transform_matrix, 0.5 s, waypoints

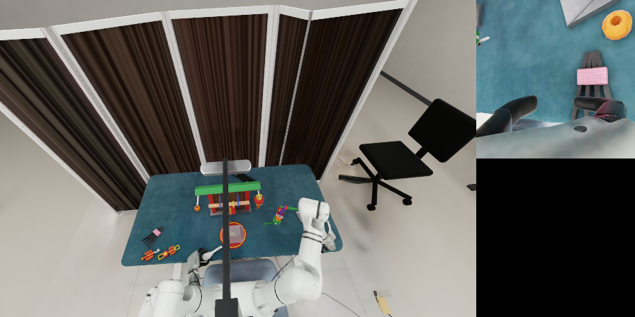R 272 -474 104, 47 44 -76, -2 -86 -51, 41, tips 1 99 116, -9 131 138, -14 82 80, -29 82 69, -48 84 66. L 256 190 17, 38 -75 -54, 89 45 1, 41, tips -4 93 116, 13 127 139, 14 82 76, 29 81 63, 47 85 58. Camera -106 -20 1255, 69 -2 -73, -7 -100 -4
right matrix: 0.883 -0.025 0.469 0.272 -0.259 -0.859 0.442 -0.474 0.392 -0.512 -0.764 0.104; gripper: 0.041; thumb: 0.001 0.099 0.116; index: -0.009 0.131 0.138; middle: -0.014 0.082 0.080; ring: -0.029 0.082 0.069; little: -0.048 0.084 0.066
left matrix: -0.233 0.894 0.383 0.256 0.488 0.448 -0.749 0.190 -0.841 0.012 -0.541 0.017; gripper: 0.041; thumb: -0.004 0.093 0.116; index: 0.013 0.127 0.139; middle: 0.014 0.082 0.076; ring: 0.029 0.081 0.063; little: 0.047 0.085 0.058

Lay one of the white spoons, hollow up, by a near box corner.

right matrix: 0.867 -0.048 0.495 0.241 -0.042 -0.999 -0.023 -0.503 0.496 0.000 -0.868 0.056; gripper: 0.046
left matrix: -0.232 0.895 0.381 0.256 0.487 0.446 -0.751 0.189 -0.842 0.011 -0.540 0.017; gripper: 0.000
